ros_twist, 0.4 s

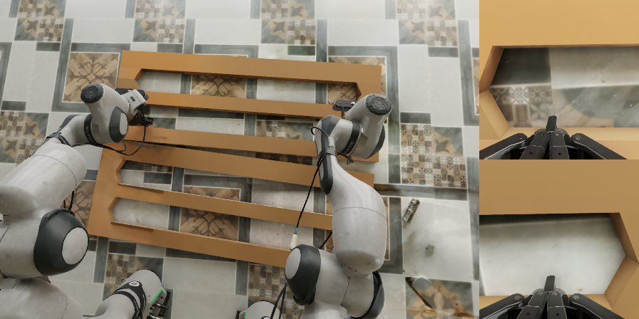R 752 -388 20, -5 -2 -100, 10 -99 2, 0. L 647 418 24, 1 1 -100, 10 -99 -1, 0. Camera 477 -104 1003, 11 9 -99, 22 -97 -6

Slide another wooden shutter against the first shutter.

right_twist: {linear: {x: -0.023, y: 0.002, z: 0.003}, angular: {x: 0.00, y: -0.01, z: -0.01}}
right_gripper: {position: 0.000}
left_twist: {linear: {x: -0.018, y: 0.003, z: -0.001}, angular: {x: 0.00, y: 0.03, z: -0.01}}
left_gripper: {position: 0.000}
